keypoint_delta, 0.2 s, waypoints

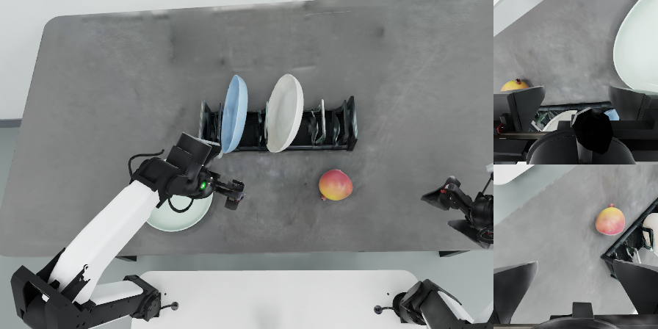R 327 742 177, -47 84 29, -70 -55 46, 87. L -110 797 248, 38 91 15, -86 29 41, 87. Camera 916, -7 93 36, 100 7 0

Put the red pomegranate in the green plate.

R500500500503502498497497502 L572497506499495523490510481
